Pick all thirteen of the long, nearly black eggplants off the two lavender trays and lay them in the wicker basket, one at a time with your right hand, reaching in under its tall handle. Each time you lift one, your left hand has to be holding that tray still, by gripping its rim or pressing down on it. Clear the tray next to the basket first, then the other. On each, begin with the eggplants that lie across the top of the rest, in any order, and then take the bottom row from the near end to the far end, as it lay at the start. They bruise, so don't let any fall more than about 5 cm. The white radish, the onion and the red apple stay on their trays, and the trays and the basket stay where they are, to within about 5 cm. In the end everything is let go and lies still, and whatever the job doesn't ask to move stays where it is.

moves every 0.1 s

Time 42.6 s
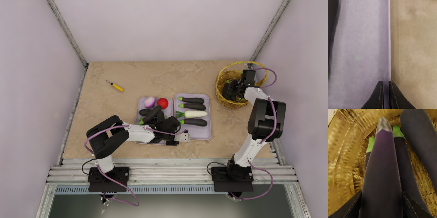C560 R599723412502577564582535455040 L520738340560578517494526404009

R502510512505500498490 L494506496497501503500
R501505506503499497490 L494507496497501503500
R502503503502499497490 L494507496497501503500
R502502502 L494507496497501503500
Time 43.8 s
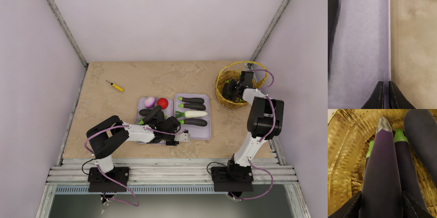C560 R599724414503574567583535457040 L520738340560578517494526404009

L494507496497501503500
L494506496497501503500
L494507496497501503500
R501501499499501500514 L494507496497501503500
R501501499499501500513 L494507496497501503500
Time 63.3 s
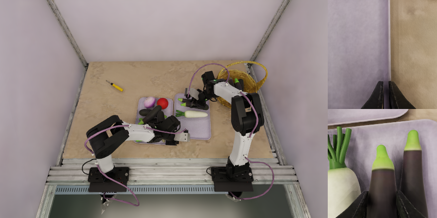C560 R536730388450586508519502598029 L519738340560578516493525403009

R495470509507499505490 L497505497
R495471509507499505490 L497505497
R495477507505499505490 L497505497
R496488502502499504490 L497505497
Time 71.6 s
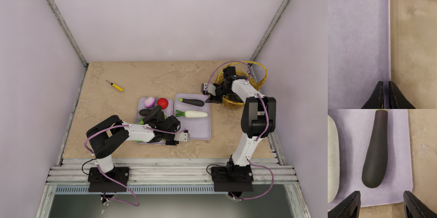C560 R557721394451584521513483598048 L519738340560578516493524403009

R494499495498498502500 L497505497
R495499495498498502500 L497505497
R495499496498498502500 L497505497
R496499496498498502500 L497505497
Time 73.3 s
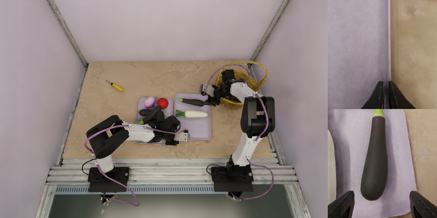C560 R554726394445580525521484596061 L519738340560578516493524403009

R485524516509514509500 L497505497
R486521513507509504500 L497505497
R489518508503504501500 L497505497
R492523498497502500500 L497505497
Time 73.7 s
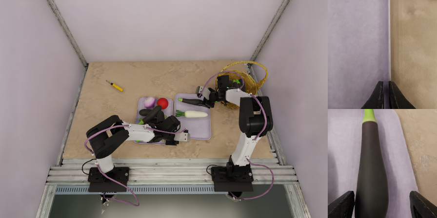C560 R549731397443575533527480594061 L519738340560578516493524403009

R498521494495502499500 L497505497
R502515494496503499500 L497505497
R503509496498503499500 L497505497
R503508496499503499500 L497505497
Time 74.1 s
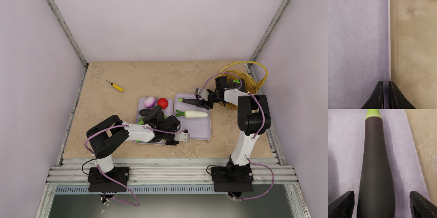C560 R548734396443576531527482595061 L519738340560578516493524403009

R503507496499503499500 L497505497
R503508496499503499500 L497505497
R503506497499503499500 L497505497
R503503500 L497505497
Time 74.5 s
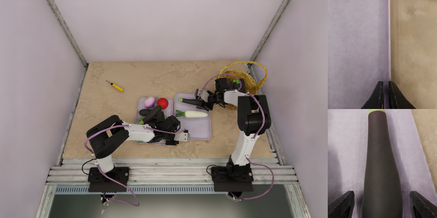C560 R548736395443577530529484594061 L519738340560578516493524403009

R502500502 L497505497
L497505497
L497505497
L497505497
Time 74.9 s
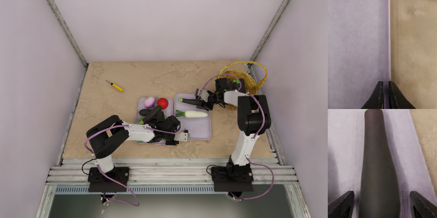C560 R549736396444577531530483594061 L519738340560578516493524403009

L497505497
L497505497
R500499499500499500460 L497505497
R500499499500499500460 L497505497
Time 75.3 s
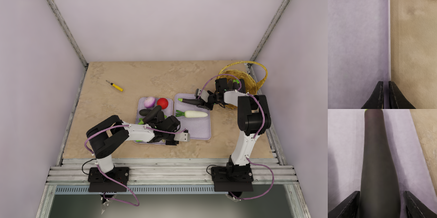C560 R549736396444577531530483594047 L519738340560578516493524403009

R500499499500499500460 L497505497
R500499499500499500464 L497505497
R500499499500499500465 L497505497
R500499499500500500465 L497505497
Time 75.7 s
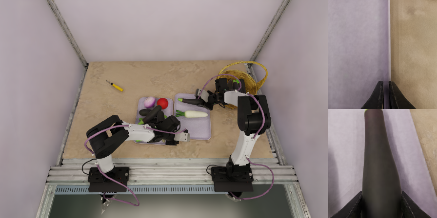C560 R549736396444577531530483594036 L519738340560578516493524403009

R505487493497503500490 L497505497
R511475486494507500490 L497505497
R525460481496522503490 L497505497
R538448480500537506490 L497505497
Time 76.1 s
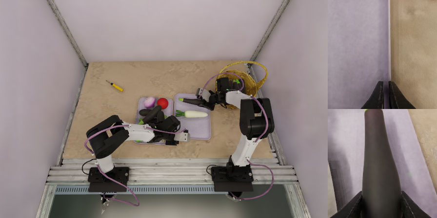C560 R549732393445578531533486593036 L519738340560578516493524403009

R552450473500548509490 L497505497
R560453474502554511490 L497505497
R563461475501554512490 L497505497
R564469474500554513490 L497505497
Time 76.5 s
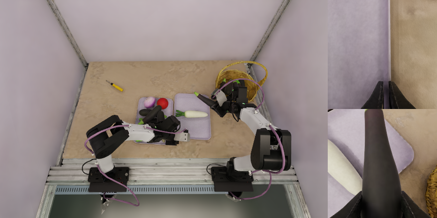C560 R567716379461573557575490565036 L519738340560578516493524403009

R562471485502549511490 L497505497
R559474493503545509490 L497505497
R541481502503531505490 L497505497
R525488507502518503490 L497505497
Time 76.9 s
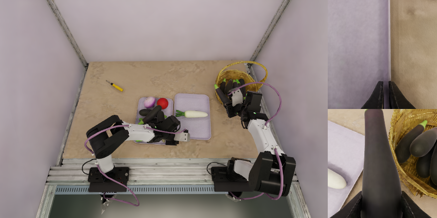C560 R581707376481568571595494532036 L519738340560578516493524403009

R513495506501509501490 L497505497
R509496506501506500490 L497505497
R509496506501505500490 L497505497
R508496506501505500490 L497505497
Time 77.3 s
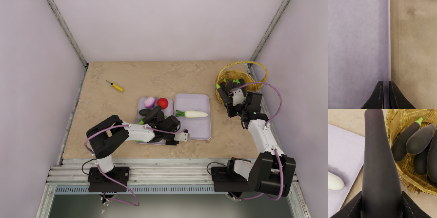C560 R582707376482568571596494529036 L519738340560578516493524403009

R508496506502504500490 L497505497
R508495506502504500490 L497505497
R507495506502503500490 L497505497
R505495506502502500490 L497505497
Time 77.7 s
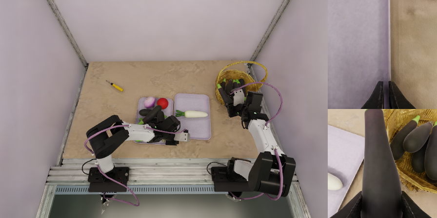C560 R583707376484568571596495526036 L519738340560578516493524403009

R503495506 L497505497
R502494506 L497505497
R502493506503500499490 L497505497
R501493505 L497505497
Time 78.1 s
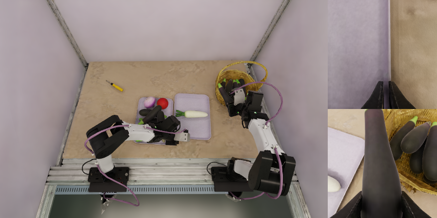C560 R584707377485568572597495525036 L519738340560578516493524403009

R500495503 L497505497
L497505497
L497505497
L497505497
L497505497
L497505497
L497505497
L497505497
L497505497
R515498505500507498490 L497505497
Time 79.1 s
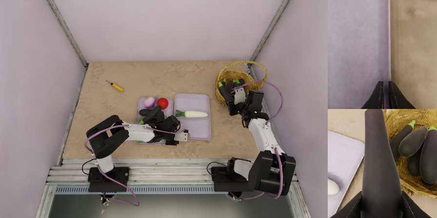C560 R584706377485567573597494525036 L519738340560578516493524403009

R530494511501514497490 L497505497
R550483530508518492490 L497505497
R565473547515520488490 L497505497
R571477556515521487490 L497505497
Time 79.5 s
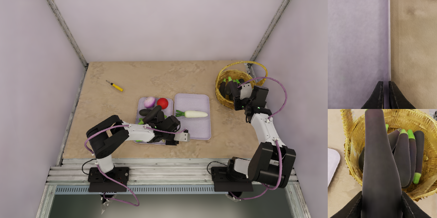C560 R595704383499565576599488512036 L519738340560578516493524403009

R572483558513522487490 L497505497
R562499554506521492490 L497505497
R553511550500520497490 L497505497
R536523539498515501490 L497505497
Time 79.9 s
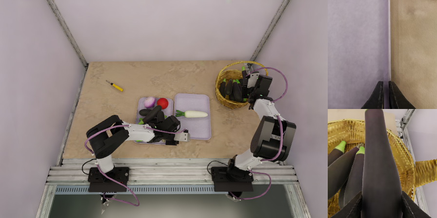C560 R614705403519561577597479492036 L519738340560578516493524403009

R524530529497511502490 L497505497
R511536511497506502490 L497505497
R503537501497502502490 L497505497
R500525497 L497505497
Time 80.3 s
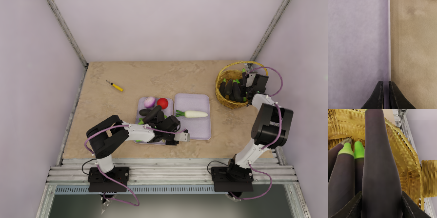C560 R618716408522565572597480488036 L519738340560578516493524403009

R498519494499500501490 L497505497
R498516493 L497505497
R498513494 L497505497
R498513494 L497505497
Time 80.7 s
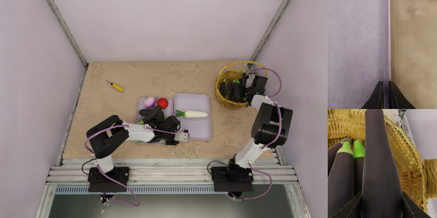C560 R618717408522565573597480488036 L519738340560578516493524403009

R498513493 L497505497
R498513493 L497505497
R498513493 L497505497
R498512494 L497505497
R499508496 L497505497
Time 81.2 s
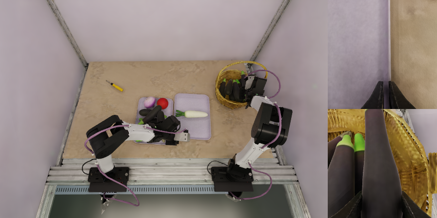C560 R618719407522566572597481488036 L519738340560578516493524403009

R500503498 L497505497
L497505497
L497505497
L497505497
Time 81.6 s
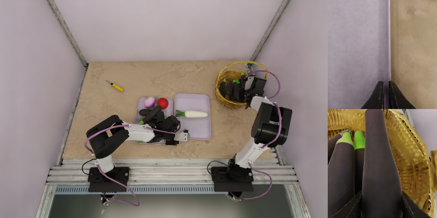C560 R617720407522566572597481488036 L519738340560578516493524403009

L497505497
R500499500500501500514 L510475504503501494519
R500499500500501500514 L523445511507501486519
R496489495498501501513 L520438511507500488514
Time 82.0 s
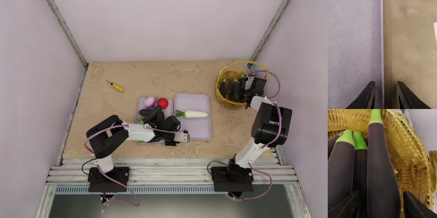C560 R618720407522566572597481487048 L518738338558581511491520402027

R492480490496501502500 L517430514508498488500
R483469482496500502500 L512418517508495489500
R478457477 L507409520508492489500
R462453472505499501500 L489405532505478494500
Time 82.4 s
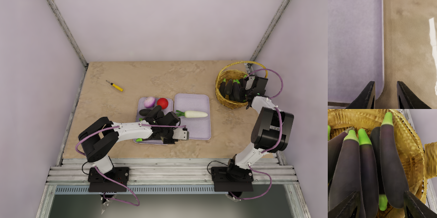C560 R615713402522568570598483487048 L515728337553584509493515401027

R447459466509498501500 L470408541502465499500
R436479455507498502500 L455419552497454503500
R435491452504499503500 L447430558494449505500
R438494453502501503500 L447442561492449501500
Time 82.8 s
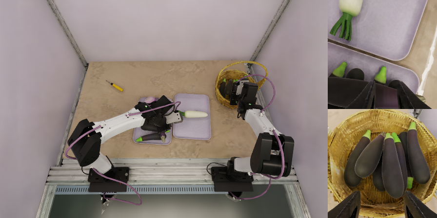C560 R594705389516562577599486491048 L500711349538591518531506405027

R441496453500503503500 L450450563492451497500
R441496455500505503500 L453466567492454493500
R443496457500506502500 L455477571493456491500
R442500461498507502500 L457486575495457488500
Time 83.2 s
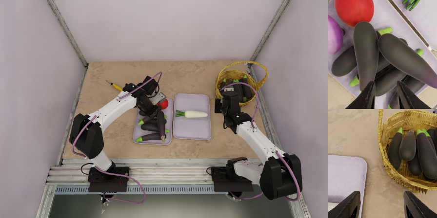C560 R570702377509559580599491495048 L480708365525596514573492432027

R443504464498507501500 L459489578497458486500
R442506464497507501500 L463493585501458483500
R441502466499507501500 L466496592504458482500
R438496469500506502500 L473501590507463483500
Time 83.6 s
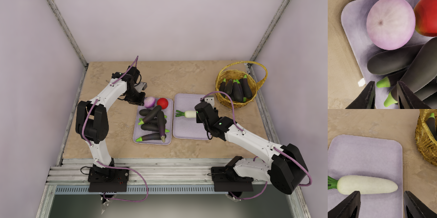C560 R546706366504563577600493500048 L463717382526596508594477474027

R436493470501505503500 L479503589511468485500
R436494470501504503500 L490502567514481492500
R435497469500502502500 L497499548516492497500
R435498468499501501500 L504486538519498499500
